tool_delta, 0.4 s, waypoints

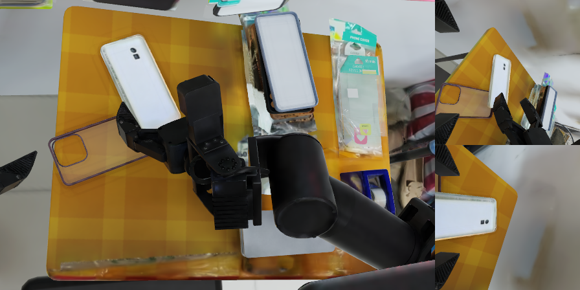R 127 836 259, -29 67 68, 92 0 39, 99. L -64 763 187, 61 62 49, 62 0 -78, 103. Camera 903, 26 94 21, 96 -27 0

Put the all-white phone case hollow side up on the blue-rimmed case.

R499501519501500499499 L500500500
